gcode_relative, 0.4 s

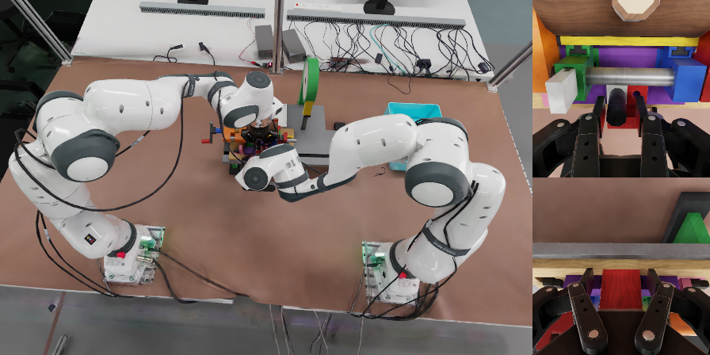R 350 26 156, 62 1 -78, -3 100 -1, 64. L 381 34 202, -1 0 -100, 4 -100 0, 32. Camera -163 -22 1113, 41 2 -91, 7 -100 1

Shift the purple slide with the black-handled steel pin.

T1 G91 G1 X0.6 Y2.0 Z-0.7 A0.0 B0.0 C0.0 S64.2
T2 G91 G1 X0.4 Y-0.2 Z-0.2 A0.0 B0.0 C0.0 S31.4
